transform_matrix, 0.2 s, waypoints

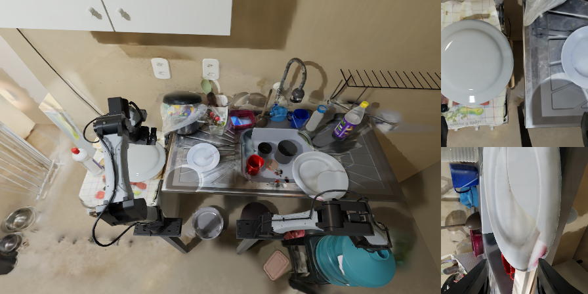R 106 -562 196, 91 10 -41, -40 -10 -91, 37. L 278 275 421, 45 -1 -89, -1 -100 0, 98. Camera -185 -38 1098, 54 0 -84, 3 -100 2
right matrix: 0.135 -0.403 0.905 0.106 -0.990 -0.097 0.105 -0.562 0.046 -0.910 -0.412 0.196; gripper: 0.037
left matrix: 0.891 -0.014 0.454 0.278 -0.013 -1.000 -0.005 0.275 0.454 -0.001 -0.891 0.421; gripper: 0.098

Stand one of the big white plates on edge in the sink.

right matrix: 0.088 -0.346 0.934 0.102 -0.996 -0.035 0.081 -0.568 0.005 -0.938 -0.348 0.198; gripper: 0.036
